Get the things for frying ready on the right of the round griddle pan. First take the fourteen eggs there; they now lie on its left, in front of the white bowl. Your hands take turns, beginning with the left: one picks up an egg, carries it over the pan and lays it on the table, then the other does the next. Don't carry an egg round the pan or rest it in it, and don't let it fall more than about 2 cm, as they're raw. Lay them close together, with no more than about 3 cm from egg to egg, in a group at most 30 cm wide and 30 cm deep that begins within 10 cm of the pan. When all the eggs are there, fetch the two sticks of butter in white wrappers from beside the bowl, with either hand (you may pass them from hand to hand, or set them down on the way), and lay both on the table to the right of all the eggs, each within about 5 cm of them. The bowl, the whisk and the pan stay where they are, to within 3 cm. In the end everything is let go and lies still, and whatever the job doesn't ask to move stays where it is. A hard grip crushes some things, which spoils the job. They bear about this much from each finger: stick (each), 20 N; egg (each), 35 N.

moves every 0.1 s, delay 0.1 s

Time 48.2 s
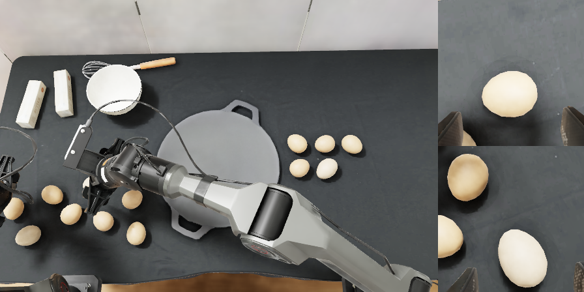C568 R428699313444581517529500596060 L382700301474596505514499599064

R488523503
R488533502
R490534501
R492530500500499499500
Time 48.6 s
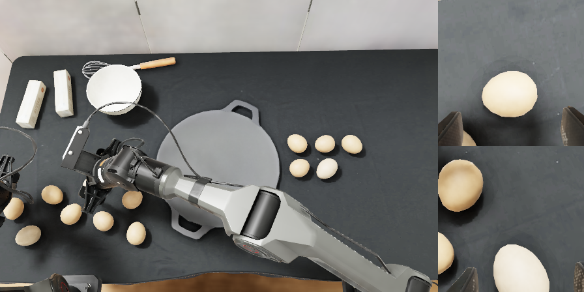C568 R425705314443580518529500596060 L382700301474596505514499599064

R496522498
R498516498
R498510498
R499508497
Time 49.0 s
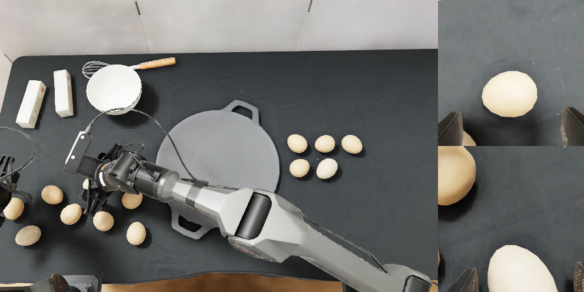C568 R424710315443581518529500596060 L382700301474596505514499599064

R500508497499499498494
R501506497499499498494
R501505497499499498489
R501505498499499499489
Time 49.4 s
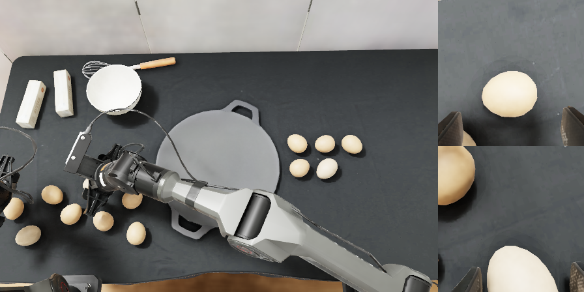C568 R424711315444581517529500596052 L382700301474596505514499599064

R501504498499499499489
R500504498500499499489
R500494498500499499489
R499485498500500500494
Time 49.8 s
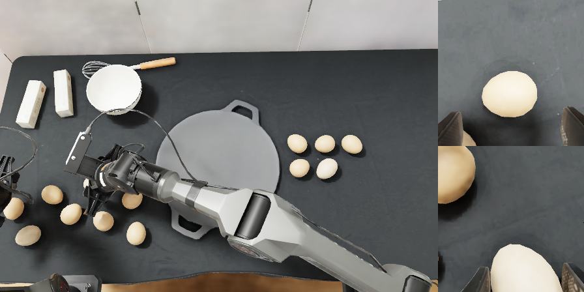C568 R424711315444581517529500596044 L382700301474596505514499599064

R506473501499501499494
R513461504499503499494
R534458507497508497505
R552462508495513494500
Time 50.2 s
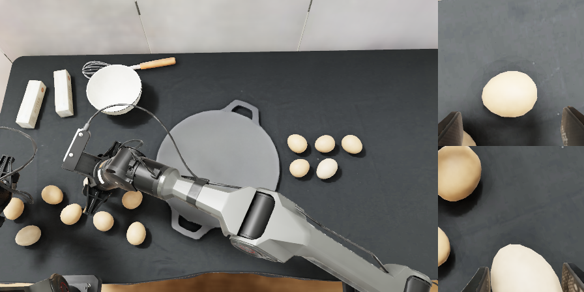C568 R427704314447583516529500596044 L382700301474596505514499599064

R571476512493519491500
R582486516492524490500
R588494518492528490500
R589497518493530491500
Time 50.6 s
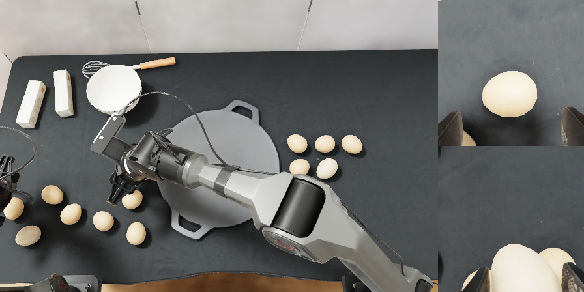C568 R450696316461590518548503587044 L382700301474596505514499599064

R588498517495533492500
R587499516496534494500
R587499516498536495500
R588499516499537496500
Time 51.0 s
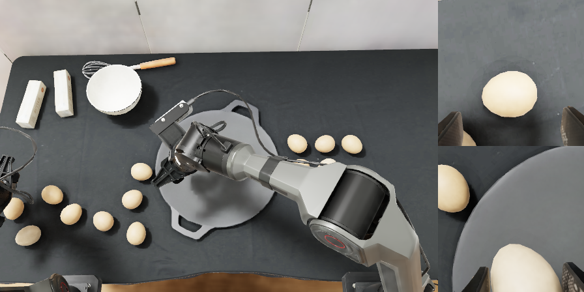C568 R480695321479595523577501564044 L382700301474596505514499599064

R589499516500539497500
R589499515501540498500
R589500515503541499500
R589501514504542499500
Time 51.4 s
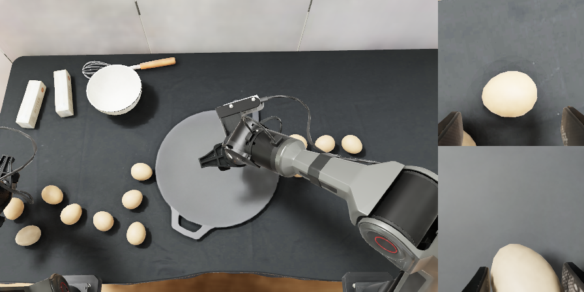C568 R509694326496596529597497524044 L382700301474596505514499599064

R589501514505542500500
R589501514506543500500
R590501513506543500500
R590501512507543500500
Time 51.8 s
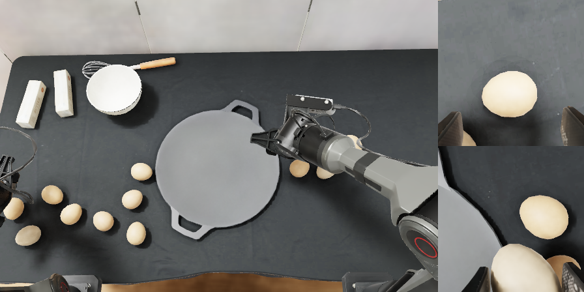C568 R538695331512594532597496476044 L382700301474596505514499599064

R590502511507543500500
R590503511507543500500
R587509510506540499500
R583516510504538498500
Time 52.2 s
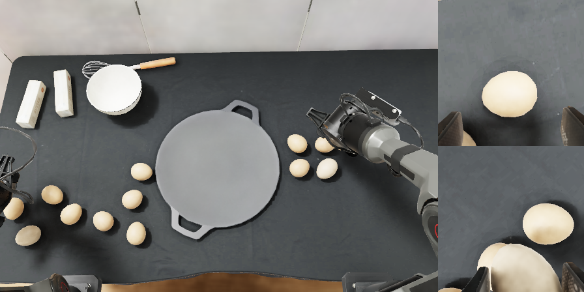C568 R567695336528591529573500432044 L382700301474596505514499599064

R566526507501527498500
R549531506500518499500
R528532503499508499500
R514532499499503500500
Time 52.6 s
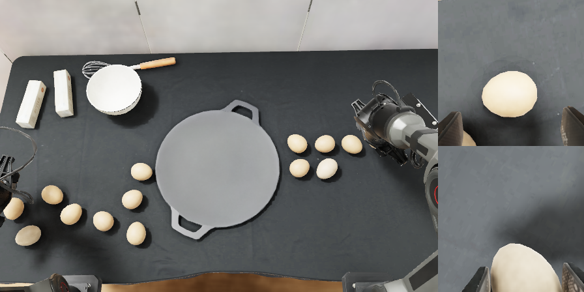C568 R588703338537591520549500413044 L382700301474596505514499599064

R504524500
R501518499499500499500
R501511498
R502507497
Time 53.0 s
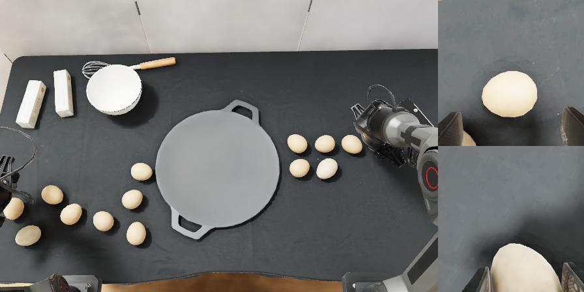C568 R590710340537590521548500412044 L382700301474596505514499599064

R501504497
R501504497
R501504496
R501504496
R501503497
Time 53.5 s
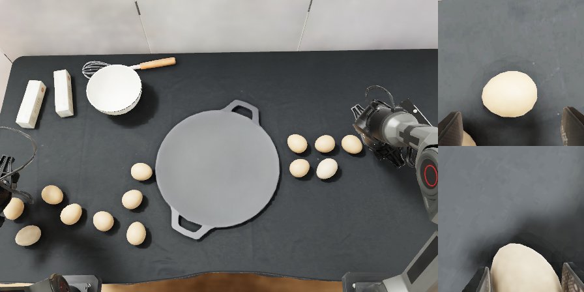C568 R590710340538590520548500412044 L382700301474596505514499599064

R501502497
R501501498
hold
hold
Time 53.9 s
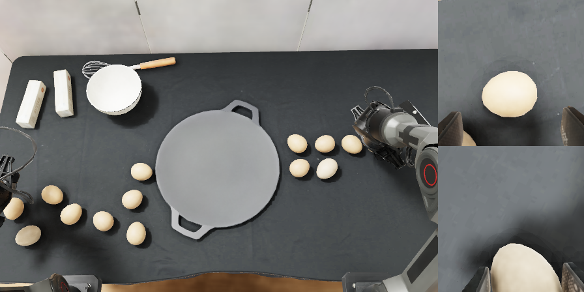C568 R590711339538590520548499412044 L382700301474596505514499599064

hold
R501493500500500500514 L499507498
R501485502501500500510 L497514497499500499500
R500470500503500500500 L496523496
R499459498506500500500 L496529497
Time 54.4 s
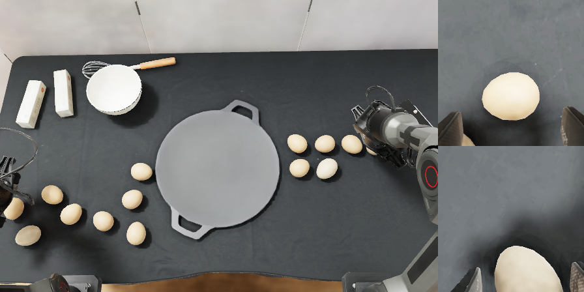C568 R590709339538590520548499412054 L381702300474597503514500599064

R500456505511500501500 L497529498
R501460511514501501500 L497526499
R502477522512501501500 L499518498
R503491533510502501500 L500513498
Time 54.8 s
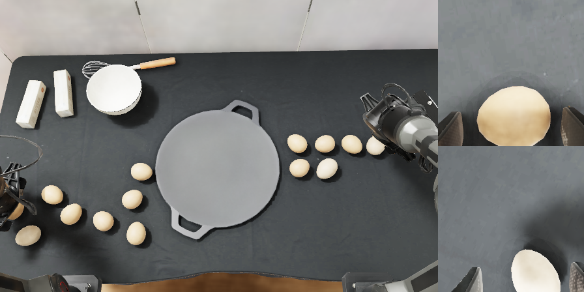C568 R591696341538588530548509413054 L380711300474597503515501599064

R502498533507501501511 L501507497
R502501528506501501511 L501505497
R502500517504501501506 L500502498500500500494
R501499510 L499500500500500500494
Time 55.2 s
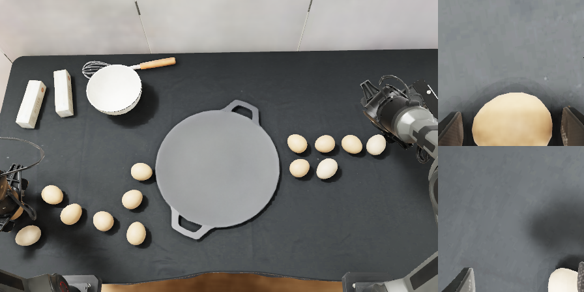C568 R591696349537586535547515413064 L380713301474596504514500599063

R501497507 L500500500501500500489
R501497506 L500500500500500500489
R501497506 L500500500500499500489
R500497505 L500500499500500500489
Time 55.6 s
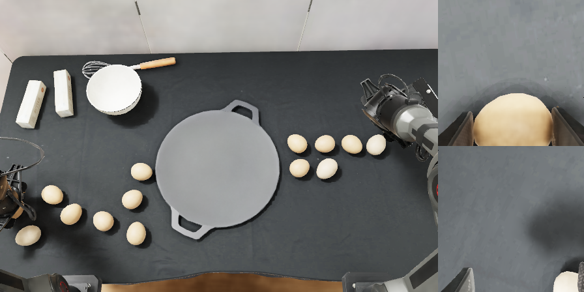C568 R591697350537586535546516413065 L380713301474596504514500599050

R500497504 L499494500501499500494
R500498502 L499488500501499500494
L504473501502501500494
L509460502502503501505
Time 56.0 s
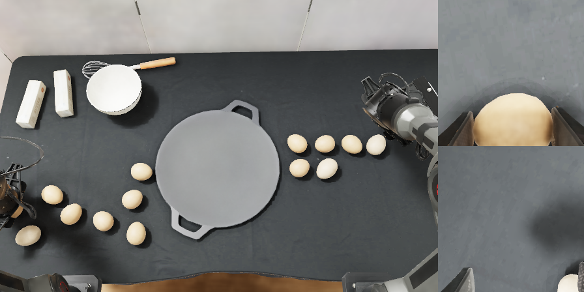C568 R591696351538585536546517413065 L380711301474596504515500599049

L530459504504513502500
L549464507506523503500
L568476507504535502500
L578485505501542501500
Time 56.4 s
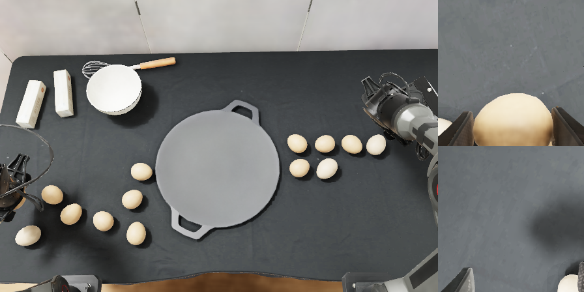C568 R591696351537585536546517413065 L390698304472595514532495595049

L582492504497545501500
L582496503495546501500
L582498502493546502500
L583498503492546503500
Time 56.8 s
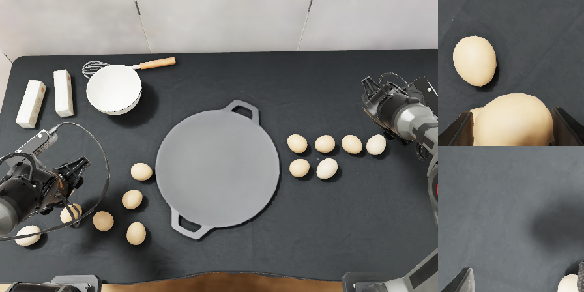C568 R591696351537585536546517413065 L417695307482595525576498565049

L586498504492545504500
L587498503492543505500
L588498501493540505500
L588499500493537505500
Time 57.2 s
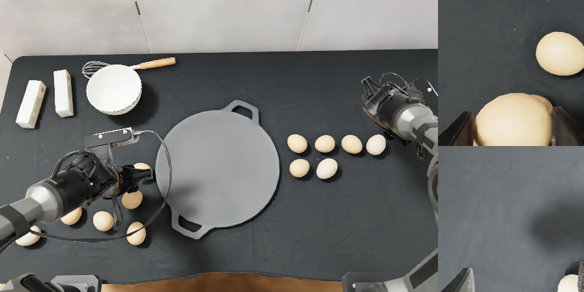C568 R591696351537585536546517413065 L446695309490596525598505518049

L588499499495533504500
L588499498496530503500
L587498497497527502500
L587498496498526501500
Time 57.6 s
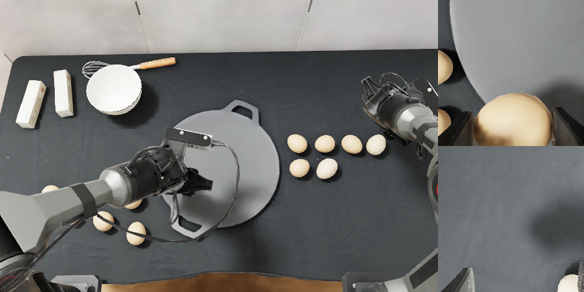C568 R591696351537585536546517413065 L476695310495597523597510479049

L587498495499524499500
L587498494499522498500
L587497493500520496500
L588497493501519495500
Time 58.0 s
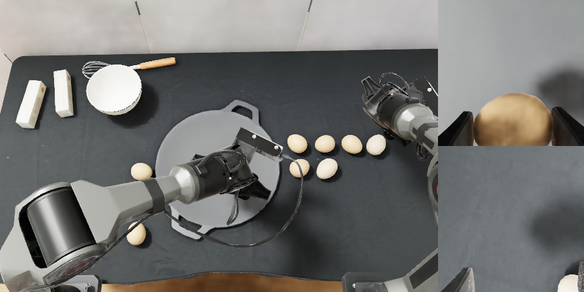C568 R591696351537585536546517413065 L506695311502597523588509453049

L588498492502518493500
L588498491502517492500
L584504488502515491500
L581510486502514490500
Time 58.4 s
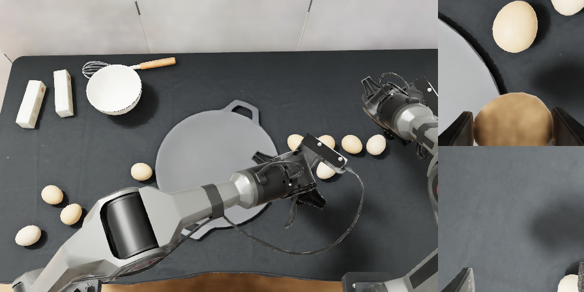C568 R591696351537585536546517413065 L536696310514596524578505437049

L562519485501511493500
L545526486500508496500
L524528492500504498500
L511527497
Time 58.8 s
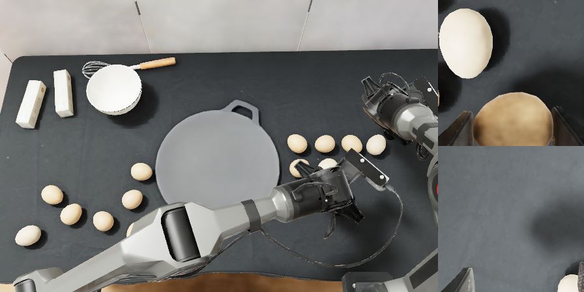C568 R591696351537585536546517413065 L556705306523594524570501429049

L505516502500500498500
L506506506501499496500
L504499506500499496500
L503496504500499497500
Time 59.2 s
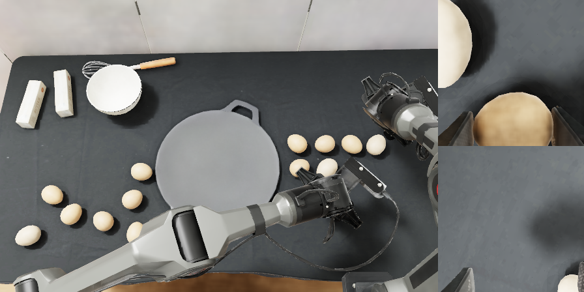C568 R591696351537585536546517413065 L558713305523594523569501428049

L502496503
L501496503
L501496503
L501496503
L501497503
L501497502
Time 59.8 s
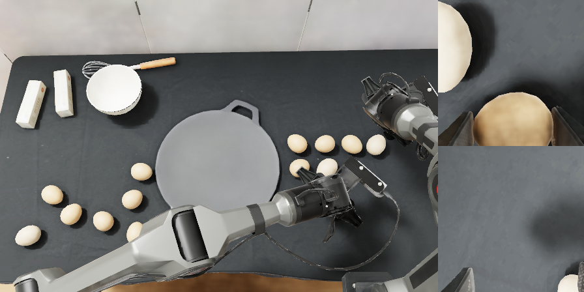C568 R591696351537585536546517413065 L558713306524594524570500428049

L502497501
L502497499
L502497499
L502497499
L501498499
L501498500
L501498500
hold
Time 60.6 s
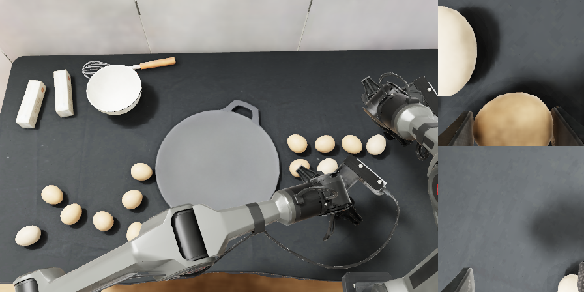C568 R591696351537585536546517413065 L558712307525594524570500428049

hold
L501489499500501500514
L502479499500501499510
L500466498500500498500
L498459498
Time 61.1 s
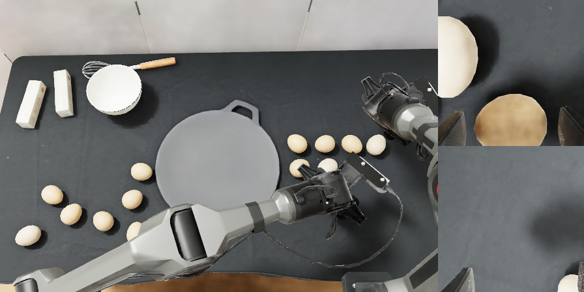C568 R591696351537585536546517413065 L559708307526593524570499429060

L484465497499497502500
L470475497498495505500
L446487494495491509500
L428495492493488512500
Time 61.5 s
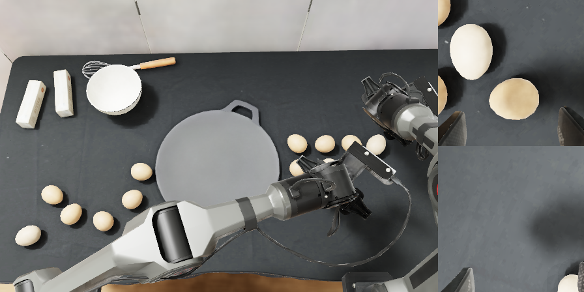C568 R591696351537585536546517413065 L554694306526594524573498431060

R495500498499498499500 L416501492493484513500
R489499495498495499500 L412504493493482512500
R473499488495488498500 L411506492494480510500
R459500481492481498500 L411508493495479509500
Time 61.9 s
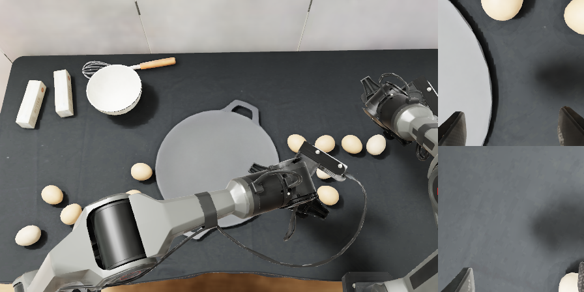C568 R590695351537585537548517414065 L527692301510598519584502445060

R441502472488471496500 L411508492496476508500
R431502465486464494500 L411507493497475507500
R427503462484459493500 L411507492498473505500
R428503462484457492500 L411507492499472504500
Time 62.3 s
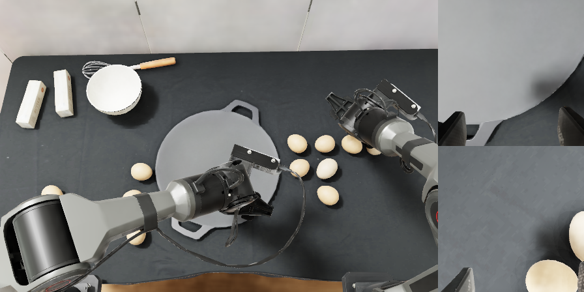C568 R570694343527588539574507433065 L498692298498599515595506470060

R431503463484456491500 L411507492500469503500
R434503463485456491500 L411507492501467502500
R435503463486455492500 L410507491502463500500
R436502465487455493500 L410507491502460499500
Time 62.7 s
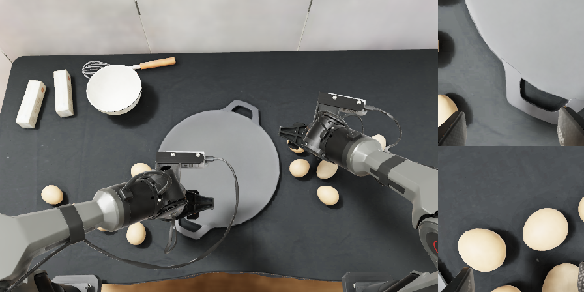C568 R547694331516592536597492478065 L469692294493599513600506507060

R434501467488455493500 L414507491504458497500
R434501467488455494500 L419507491505456496500
R434503466488454494500 L426507491506455496500
R434504465488454494500 L431506491506455497500
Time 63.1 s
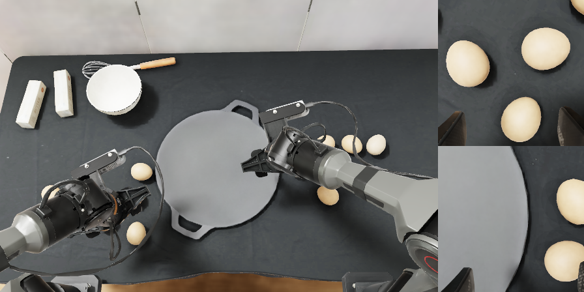C568 R526693321504595530595486529065 L442693292492599514583499555060

R432504464489453496500 L437506491505455498500
R431504463490453497500 L440506490504455499500
R429504462491453499500 L442506490502455500500
R427504461492452500500 L443506489500455501500
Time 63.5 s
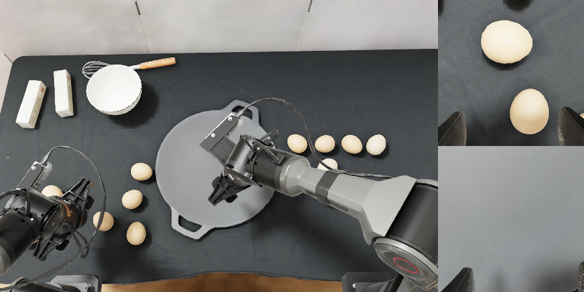C568 R504694310495598519566489574065 L422694290488598517541489590060

R424503460493453502500 L444507489497456501500
R422503458494454504500 L444509488495456500500
R423504458495457506500 L450510490493462499500
R424506457496459507500 L455511492492467499500
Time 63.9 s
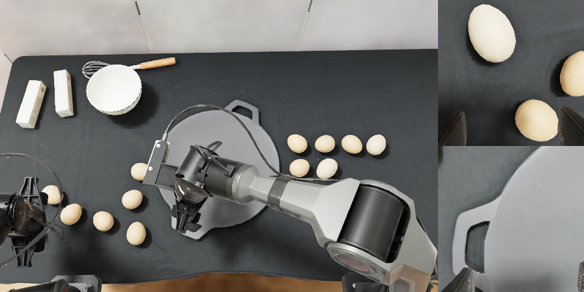C568 R479694300484598508520496598065 L403695288481598509489489599060

R434508461497466507500 L468512494492478498500
R443510465498472506500 L478513495492486498500
R462512475498481503500 L489510495493494498500
R476513483499488501500 L497507495494498499500
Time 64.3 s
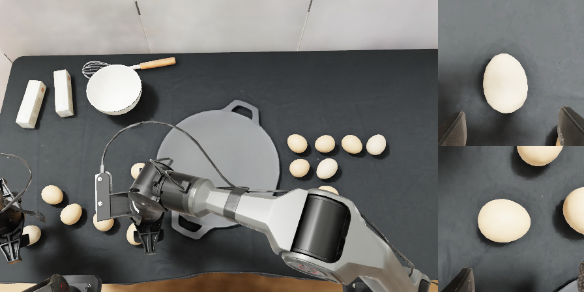C568 R457696289474597498484498599065 L393698287483599498463496593060

R490510490499494500500 L500505495496501499500
R496507493499497500500 L500504495496501499500
R497504494 L500504494496501499500
R497503494 L500504495496501499500
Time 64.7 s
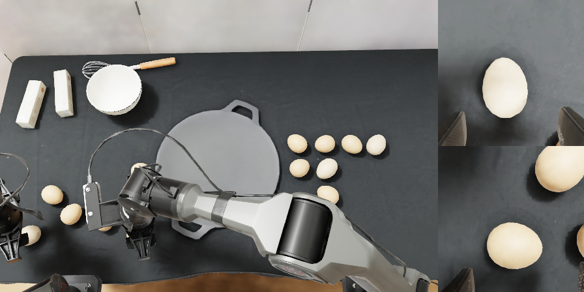C568 R454699288474596496478498598065 L392699287483599497462497592060

R497503494 L500504495496501499500
R497503494 L500503496497501500500
R498502495 L499502497
R498501496 L500501498
